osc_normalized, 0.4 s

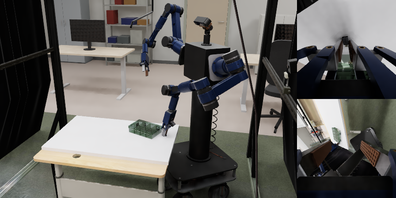R 232 -449 285, 24 70 -67, -54 -48 -70, 66. L 299 122 18, 15 -21 -97, 81 58 0, 13. Camera 980 1676 882, -32 -88 -34, -94 34 0

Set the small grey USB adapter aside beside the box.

[0.000, 0.000, 0.000, 0.000, 0.000, 0.000, -0.75, 0.001, 0.010, 0.007, 0.000, 0.000, 0.000, 0.84]
